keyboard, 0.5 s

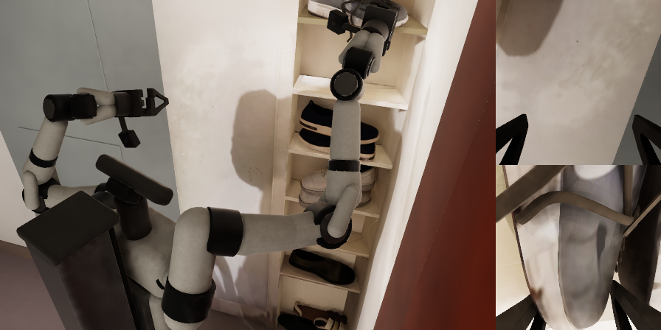R 320 313 984, 48 -7 88, 4 -99 -11, 51. L -252 537 989, 56 36 75, -83 31 47, 89. Base. Camera 736, 0 60 80, 100 0 0

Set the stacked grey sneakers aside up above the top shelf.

R> d2 r4 s4 i1 e1 z18
